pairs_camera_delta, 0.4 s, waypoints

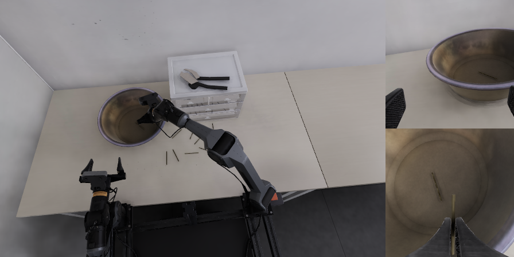R -190 -50 973, -39 9 92, 84 -37 40, 4. L -348 132 837, -14 -77 63, 99 -4 16, 99. Camera 988, -2 -46 -89

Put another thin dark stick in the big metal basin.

R: position x=-76 y=+1 z=+56 rotation rx=+11.6 ry=-8.3 rz=-9.9 grip=-4 | L: position x=+0 y=+0 z=+0
